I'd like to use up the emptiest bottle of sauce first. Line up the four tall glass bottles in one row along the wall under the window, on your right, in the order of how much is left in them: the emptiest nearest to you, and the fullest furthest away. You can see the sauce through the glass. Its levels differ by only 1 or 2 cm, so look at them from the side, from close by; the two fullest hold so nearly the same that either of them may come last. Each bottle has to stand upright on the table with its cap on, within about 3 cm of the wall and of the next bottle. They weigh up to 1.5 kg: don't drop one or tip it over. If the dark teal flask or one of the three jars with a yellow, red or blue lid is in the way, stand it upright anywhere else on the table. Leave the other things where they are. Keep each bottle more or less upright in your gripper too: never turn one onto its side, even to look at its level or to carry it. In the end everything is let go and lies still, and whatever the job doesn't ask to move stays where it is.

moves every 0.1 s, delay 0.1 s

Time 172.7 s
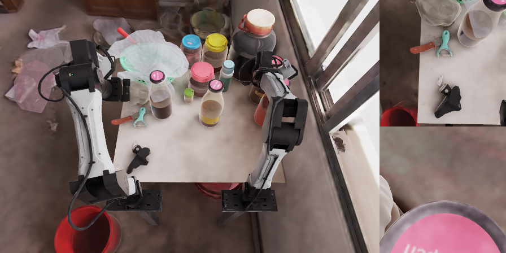C561 R605696409573561529542493409063 L442653368499587549600501502098

R496519507502498505490
R495517505501497506490
R494516504500497506490
R494516503499497506490
R494516502498497506490
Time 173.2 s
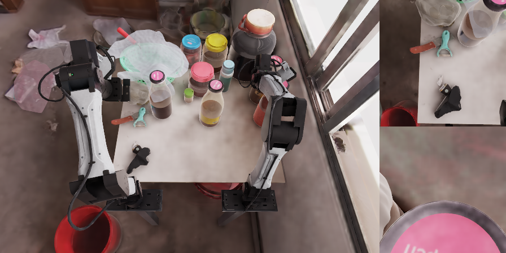C561 R605697410573561530542495409063 L442653368499587549600501502098

R494516502498497506490
R494516502498497506490
R494516502499497506490
R494516502498497506490
R494516502498497506490
R495515501498497506490
R495515501498497505490
R495514500497497505490
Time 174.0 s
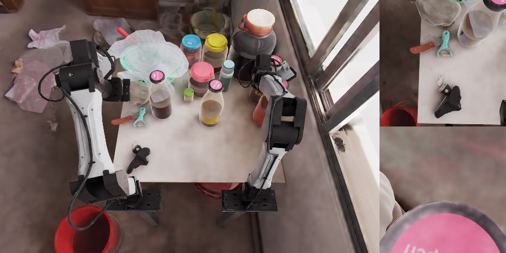C561 R605697410573561531542496409063 L442653368499587549600501502098

R494514499497498504490
R494514498496498504490
R495513498496498504490
R495513498496498504490
R495513498496498503490
R495513498496498503490
R495512498496498503490
R495512497496499503490
R496511497496499503490
R496511497497499503490
R496511497497499503490
R496511497497499503536
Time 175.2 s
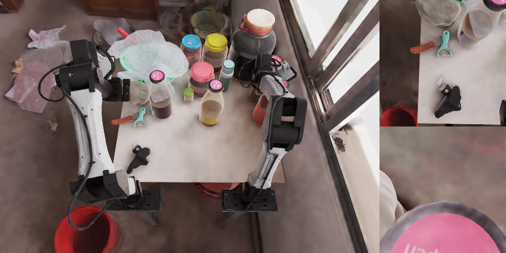C561 R605697411572561532543497410063 L442653368499587549600501502098

R496511497497499503536
R497510497497499502530
R503500494497501498500
R506491494499502496500
R507491494499503496500
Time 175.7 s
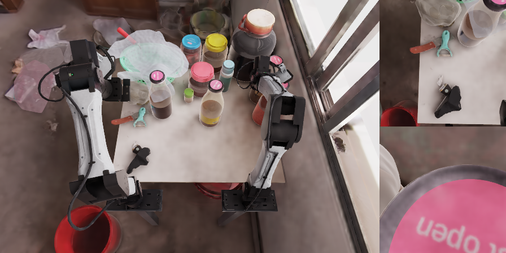C561 R602703411567567533546498411098 L442653368499587549600501502098

R507490495500503496500
R497477492502503495500
R487463491504503494500
R465452483505498496500
R447445478506492497500
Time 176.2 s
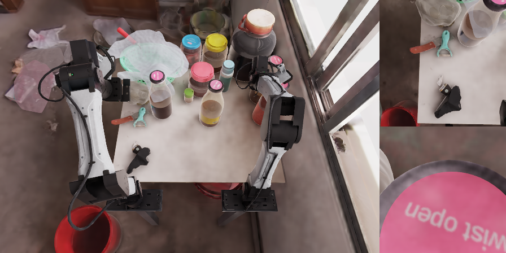C561 R598698408569565532545495411098 L442653368499587549600501502098

R435450473505484499500
R431462471502479499500
R430475478500475499500
R429481488499473499500
R426485497499471499500
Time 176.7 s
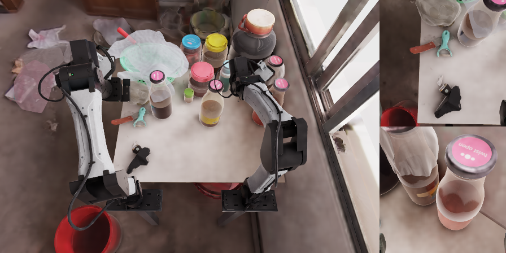C561 R572683399559562551566499425098 L442653368499587549600501502098

R424486502499470500500
R422488505500469501500
R421488507500469502500
R419486511502468503500
R416485515503468504500
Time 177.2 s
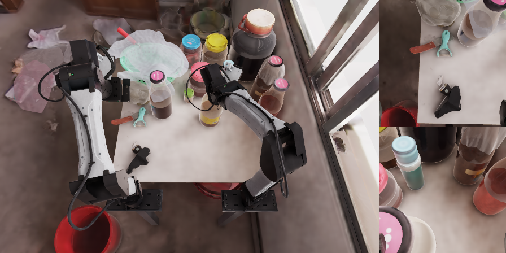C561 R540681397535564569591495459098 L442653368499587549600501502098

R413487518503467504500
R411493519502467503500
R410495518502466503500
R408495518503466504500
R409494517503466504500
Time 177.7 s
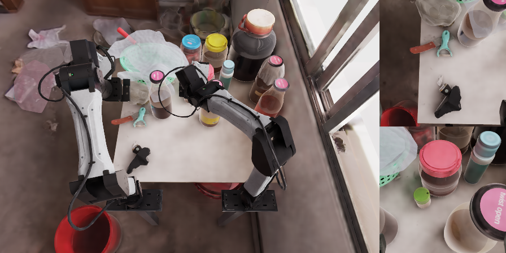C561 R509681399505565576600495498098 L442653368499587549600501502098

R409493517503466505500
R420492514503470505500
R431492511503474505500
R448491508503480505500
R458490507504484505500
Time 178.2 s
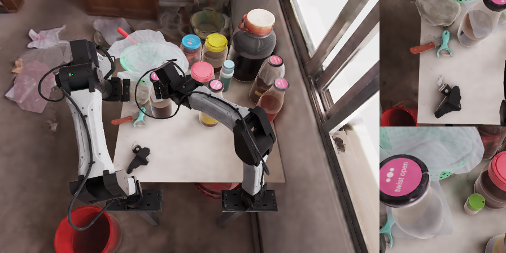C561 R484683402481566573596496529098 L442653368499587549600501502098

R470490505504489504500
R477489505504492504500
R482489504503494505500
R484489505503495505500
R485489505503495505500
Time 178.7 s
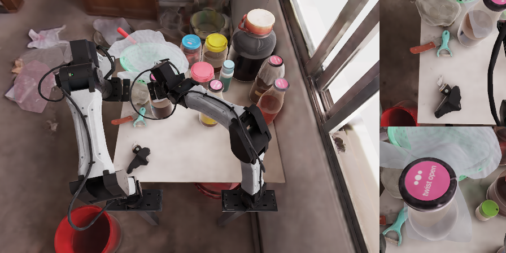C561 R480683402476566571594496535098 L442653368499587549600501502098

R485489505503496505500
R488491504503497504500
R492494503502498503500
R495498501
R497500500
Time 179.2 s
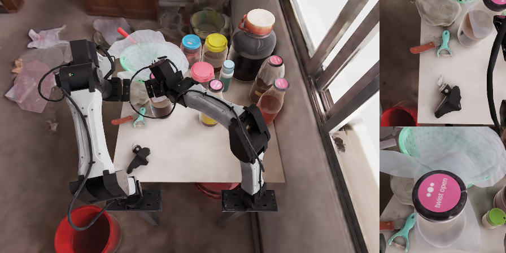C561 R477681404471563572593499538098 L442653368499587549600501502098

hold
hold
hold
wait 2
R497510509
R493520519
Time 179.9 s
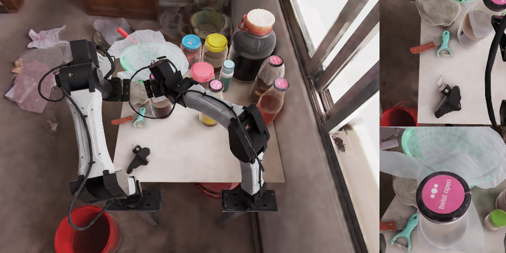C561 R476681404470563572592500538098 L442653368499587549600501502098

R489531530
R489537536
R491532535
R494523534
R497512527
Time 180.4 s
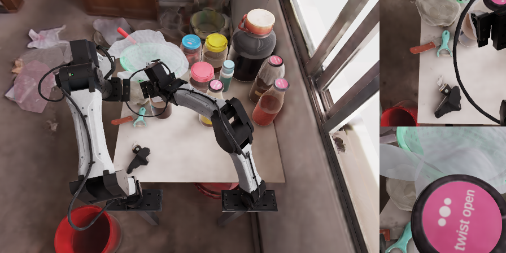C561 R469696414471565571592498539098 L442653368499587549600501502098

R497506521
R500502513502500501486
R502500509501500500486
R505500506500500500493
R504500505
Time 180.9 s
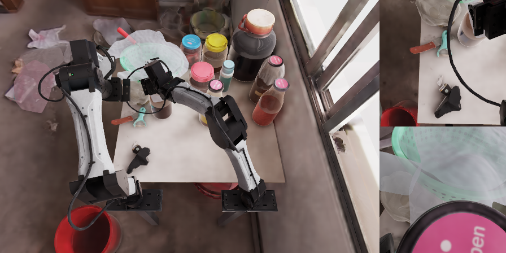C561 R468697419470563572592499539085 L442653368499587549600501502098

R504502503
R504502503
R504502503500501500460
R504502502500501500460
R500502500499500500460
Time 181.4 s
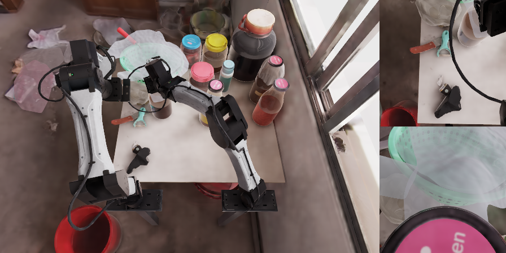C561 R469697420470563572592500538064 L442653368499587549600501502098

R499502499500500499460
R499502499500500499460
R499502499500500499460
R494469508509501506490
R489436517518502513490
R488418519522503517490
R487399521526503520490
R489412516519502514490
R492425511512501509490
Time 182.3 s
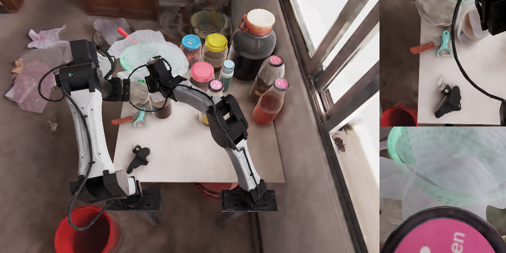C561 R469697421471563572592499538064 L442653368499587549600501502098

R497434500507501505490
R504442488502500501490
R503442490504500503490
R502441494507501504490
R501441497509501506490
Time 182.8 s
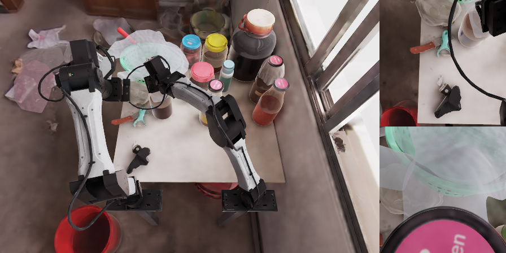C561 R470697418474569567592498539064 L442653368499587549600501502098

R500440499510500506490
R500440499510500506490
R500440499510500506490
R500441500511500506490
R499441501511500506490
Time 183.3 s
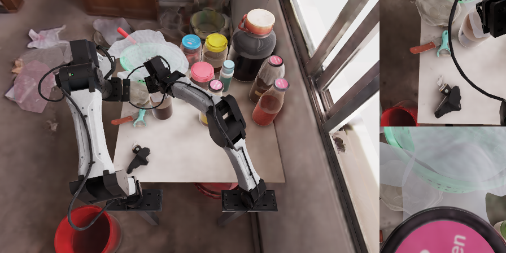C561 R470697417475571566592497539064 L442653368499587549600501502098

R499442504512501507490
R498443507512501509490
R497444511513502510490
R495446514514502511490
R493450516514502511490
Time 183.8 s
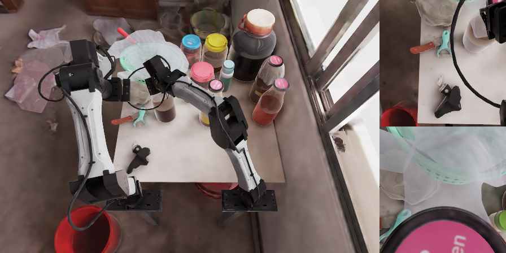C561 R472694414476573564591495540064 L442653368499587549600501502098

R492458516513502510490
R492470516511502509490
R493482515509502507490
R494491512506501505490
R494496508504501504490
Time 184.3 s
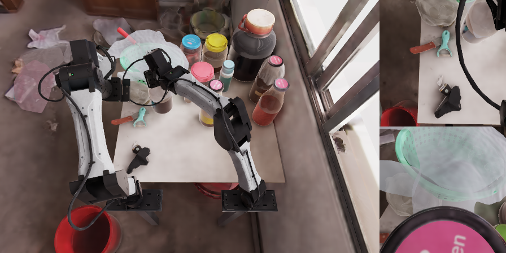C561 R471684416472565570592497539064 L442653368499587549600501502098

R495498506502500503490
R495499505502500503490
R496499505502500503490
R503500495501502501490
R511501486500505500490
R525498472499510498490
R538493460499513497490
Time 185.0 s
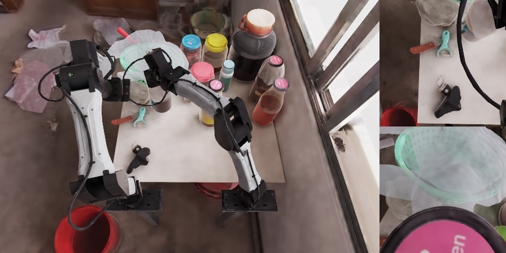C561 R473684415474565571594498535064 L442653368499587549600501502098

R550487446499516496490
R558483438499519496490
R565484436499522496490
R569490437498523495490
R575501442496525493490
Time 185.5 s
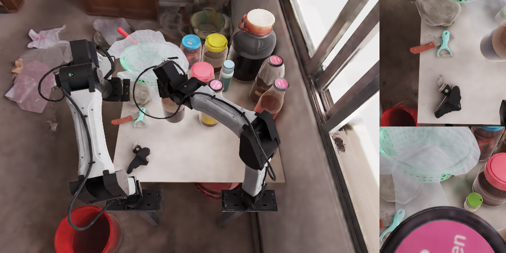C561 R492672393486564576598500518064 L442653368499587549600501502098

R581512445494526491490
R587523450492528490490
R591529454491529489490
R595531463490530489490
R597530471489530490490
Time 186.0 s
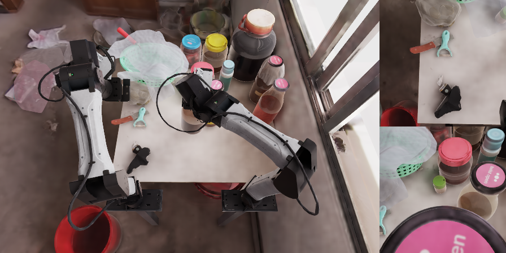C561 R515666377500564577600506495064 L442653368499587549600501502098

R600528482490532490490
R599527487491532490490
R596528492490532490490
R593530494489532491490
R589532496488532491490
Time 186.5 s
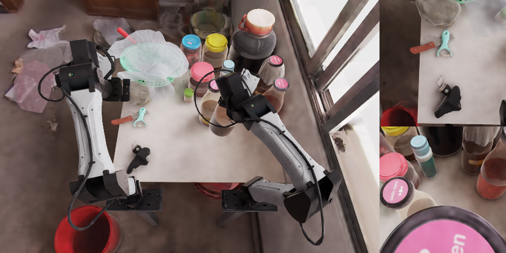C561 R554663375528565571588512454064 L442653368499587549600501502098

R585535496486531492490
R578538498485529493490
R573540501485528494490
R563544505484525495490
R555544507485523496490
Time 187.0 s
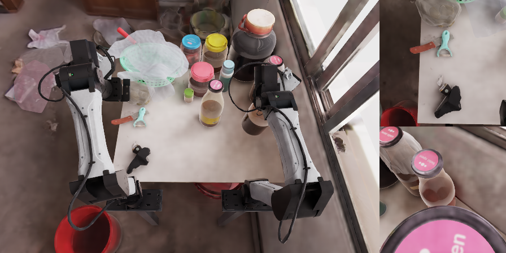C561 R586666376554566552563508423064 L442653368499587549600501502098

R546543507487520497490
R542541505489519497490
R533543504491516498490
R527547502491513498490
R520552499490511498490
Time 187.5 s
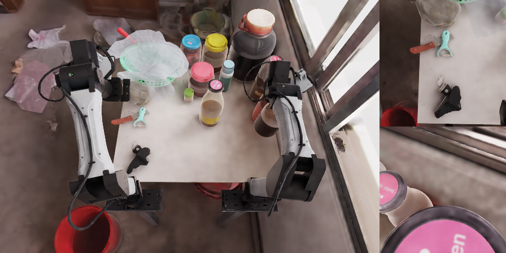C561 R599673381562567541549508413064 L442653368499587549600501502098

R515560495488509498490
R511566494487508498490
R509566494488507498490
R509561492489506498490
R508557491489506498490
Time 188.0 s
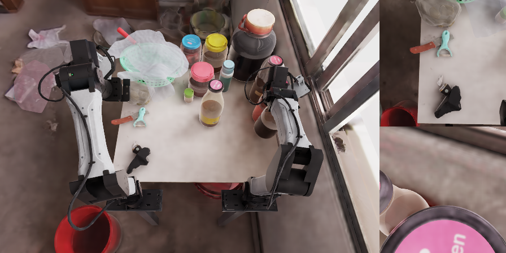C561 R601685382563568538547507412064 L442653368499587549600501502098

R508552490489506498490
R507550489488506498490
R506547487488505499490
R505544485487505499490
R505540485487505499490
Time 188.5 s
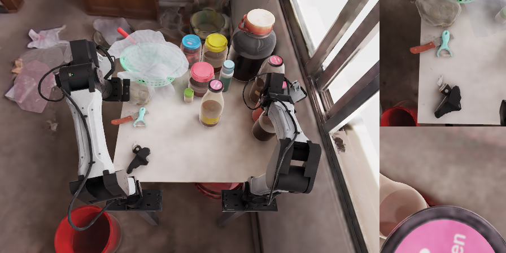C561 R601691382563568538546507412064 L442653368499587549600501502098

R505538485487505499490
R505538485487505499490
R505538485487505499490
R505538485487505499490
R505538485487505499490
R504535485487505499490
R504525485488504499490
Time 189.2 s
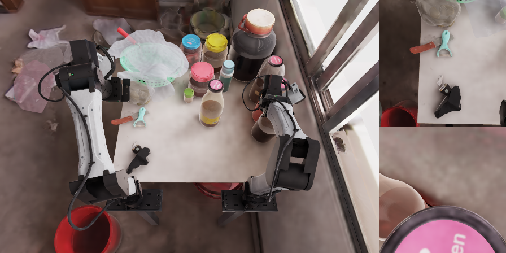C561 R601697382563569535544505410064 L442653368499587549600501502098

R503515485490502499490
R501514485490501500490
R499514486490500501490
R498514487490500501490
R498513488491499502490
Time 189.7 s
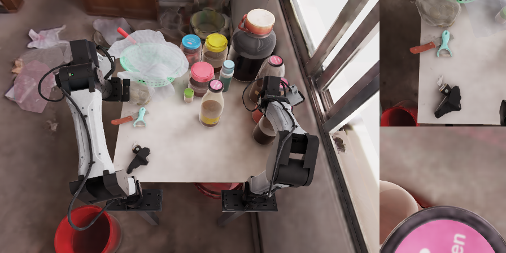C561 R603697382566568533542503409064 L442653368499587549600501502098

R497513488491499502535
R497513489491499502535
R496513490492498503530
R491516493492496506500
R489517495493495507500
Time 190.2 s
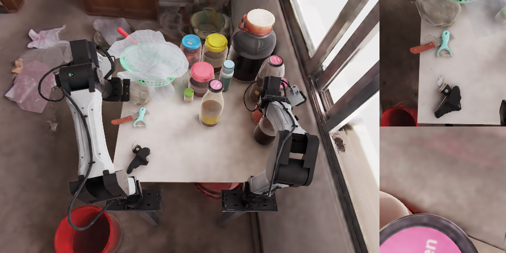C561 R605696380570565529539499408098 L442653368499587549600501502098

R489516497494496507500
R490514499496496507500
R482500497499497504500
R476483495502498500500
R462469488504495497500
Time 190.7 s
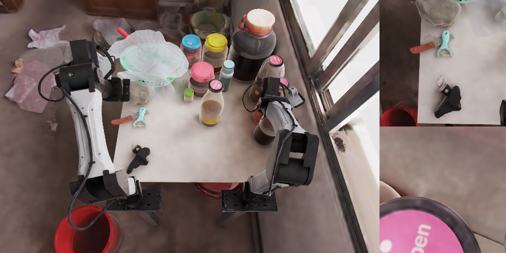C561 R601699378566570527542495409098 L442653368499587549600501502098

R454457482507493494500
R453456481509488493500
R455464481508484493500
R457474489504480495500
R457480497501477496500
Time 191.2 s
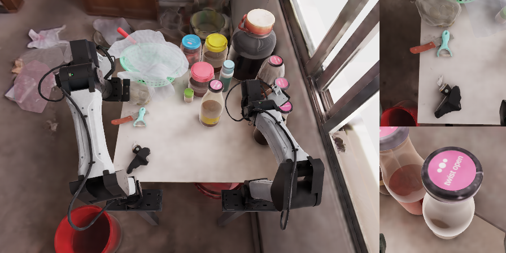C561 R580685372560564548562500421098 L442653368499587549600501502098

R456481509501475497500
R453481517501473498500
R449481525502472499500
R445479532504470501500
R442484536505470502500
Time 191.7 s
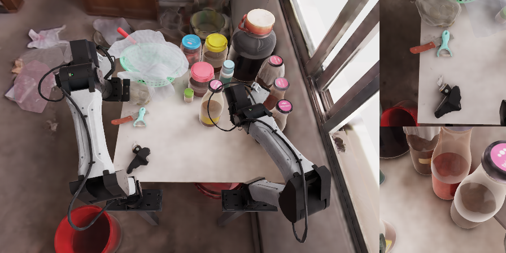C561 R562680376543564563585495447098 L442653368499587549600501502098

R440489537505469503500
R438491537505469503500
R437491538506469504500
R445489534507473504500
R452488530507477505500
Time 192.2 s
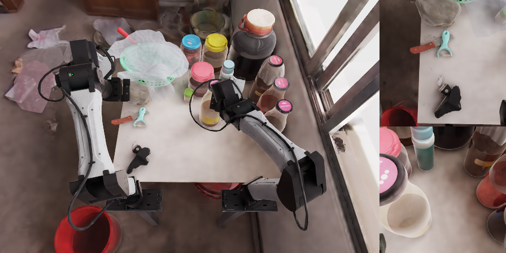C561 R542683386518567572598494481098 L442653368499587549600501502098

R463486524507482505500
R469484520507486505500
R477484515507491505500
R483484511507494504500
R486484509507496504500
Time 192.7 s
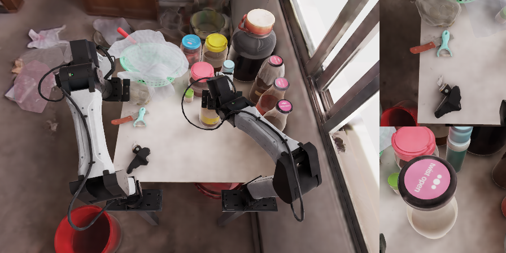C561 R535684389507567574600495495098 L442653368499587549600501502098

R488485509507497504500
R489485508506498504500
R490486508506498504500
R491487507505498504500
R494491505504499503500
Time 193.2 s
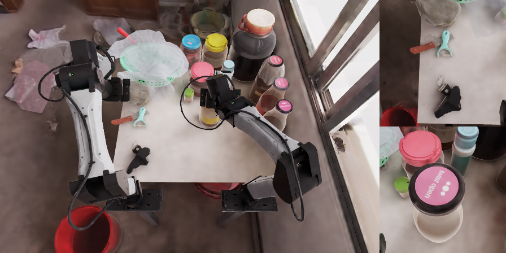C561 R533681391504564577600497497098 L442653368499587549600501502098

R497495503
R499498501
hold
hold
hold
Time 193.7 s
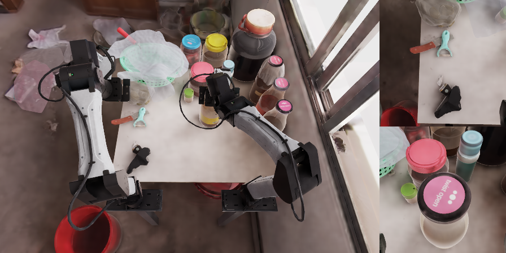C561 R532680392502562578600499498098 L442653368499587549600501502098

R501511509
R502522519
R503534530
R505543536
R506541534
R505536531
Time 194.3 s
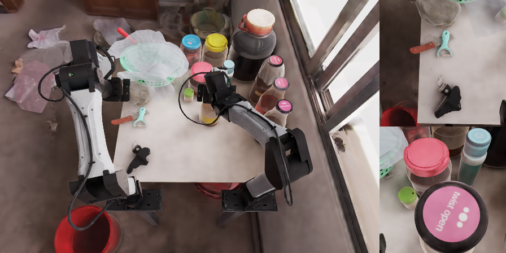C561 R531690403503563578600499497098 L442653368499587549600501502098

R504525524
R503518518
R503509511501500500486
R503504506501500500486
R504502504500500500493
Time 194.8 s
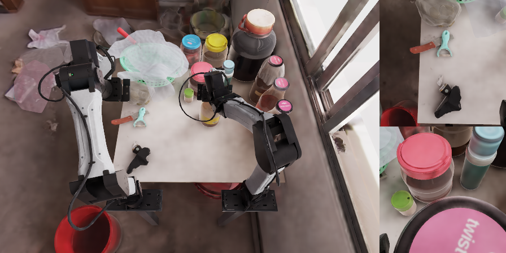C561 R531697408502563578600499499088 L442653368499587549600501502098

R505503503
R505503502
R505503502
R504503502500501499460
R503503501500501499460
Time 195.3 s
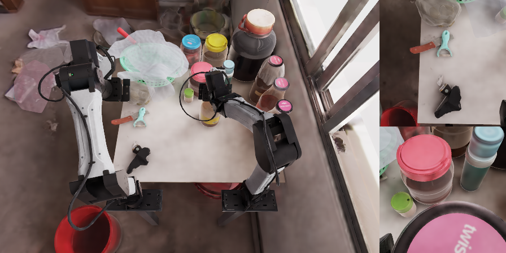C561 R532697409502562578600499498075 L442653368499587549600501502098

R500502500500500500460
R500503500500500500460
R499503500500500500460
R499502499500500500460
R498480509508501502490
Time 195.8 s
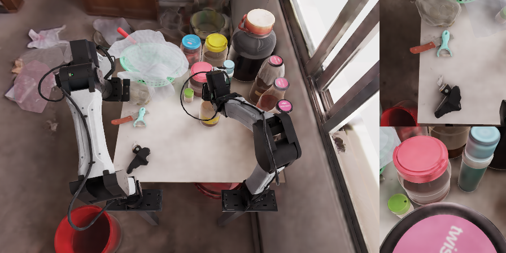C561 R532697410502562578600499498065 L442653368499587549600501502098

R497458519517502505490
R497445521520503506490
R497432523523503507490
R498437516516502505490
R499441509509501503490
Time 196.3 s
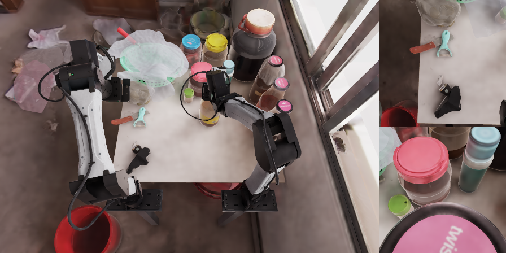C561 R532697410502562578600499498065 L442653368499587549600501502098

R499443498504501501490
R499446488501500500490
R501446492506501501490
R500446497510501502490
R499446502513502503490
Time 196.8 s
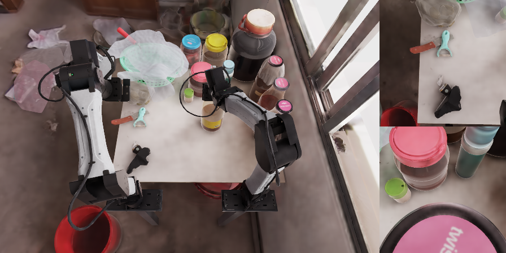C561 R533697405504572569600495499065 L442653368499587549600501502098

R499446506514502503490
R499445507515502503490
R499445507515502504490
R499446508515502504490
R499447511516502504490
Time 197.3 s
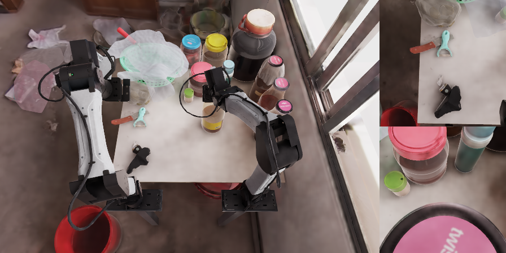C561 R533696403504574567600494500065 L442653368499587549600501502098

R498449515517502504490
R498455516517502504490
R498466515514502504490
R499481512510501503490
R498493510506501502490
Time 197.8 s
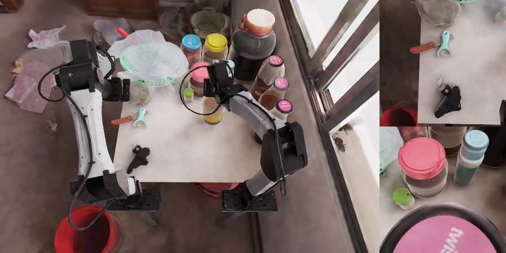C561 R533684405503565576600497498065 L442653368499587549600501502098

R498499507503500501490
R498502505
R498502504
R499503504
R499503503
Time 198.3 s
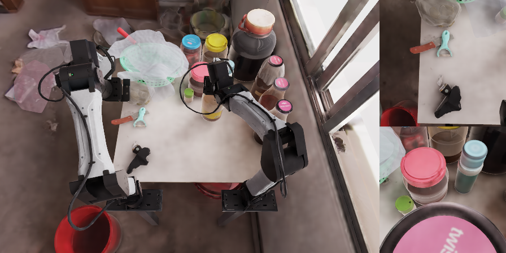C561 R532682406503563577600498498065 L442653368499587549600501502098

R506503494499503500490
R514502485498507499490
R526499469497513498490
R537496454496518497490
R550492436494523496490
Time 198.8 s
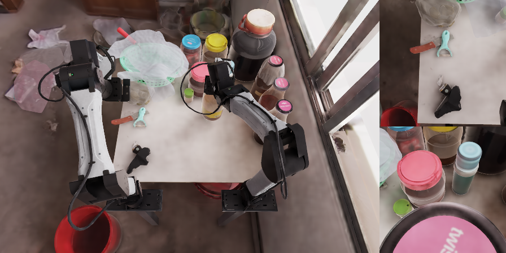C561 R536681403508562578599499490065 L442653368499587549600501502098

R559491426493527496490
R565496422492530496490
R567504420491531495490
R569513421489532496490
R571519422488532497490
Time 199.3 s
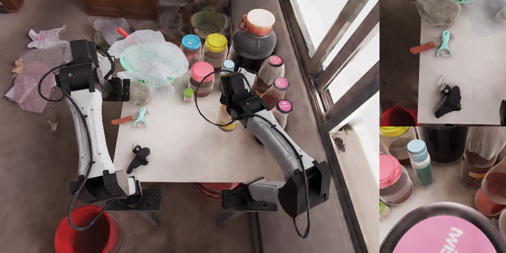C561 R554671380528562574593503462065 L442653368499587549600501502098

R575521425488534497490
R576520427488534497490
R573518435489534496490
R569517443490533496490
R560518455489529496490
